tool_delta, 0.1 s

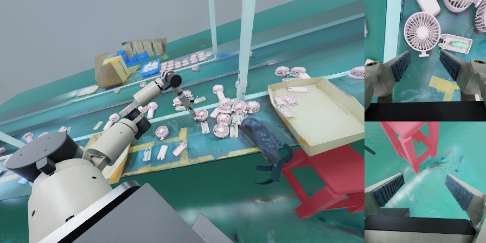R 532 786 -101, 35 85 38, 75 -1 -66, 76. L -74 559 609, 24 97 7, 28 0 -96, 55. Base. Head 41 52. Camera 642, -19 70 69, 97 26 0

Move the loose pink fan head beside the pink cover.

R500500500 L499500504500500500499 B500500500
